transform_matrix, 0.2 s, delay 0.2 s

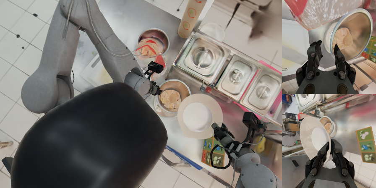R 390 -194 287, 27 61 -74, 29 -79 -54, 4. L 349 76 93, 42 -19 -89, 33 -88 34, 37. Camera 159 -31 974, 13 16 -98, 78 -63 0
right matrix: 0.916 0.292 0.274 0.390 0.068 -0.789 0.610 -0.194 0.395 -0.541 -0.743 0.287; gripper: 0.004
left matrix: 0.847 0.325 0.421 0.349 0.433 -0.881 -0.190 0.076 0.309 0.343 -0.887 0.093; gripper: 0.037

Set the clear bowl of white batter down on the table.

right matrix: 0.916 0.292 0.274 0.390 0.068 -0.789 0.611 -0.194 0.394 -0.541 -0.743 0.287; gripper: 0.000
left matrix: 0.809 0.361 0.464 0.324 0.475 -0.867 -0.154 0.025 0.347 0.345 -0.872 0.144
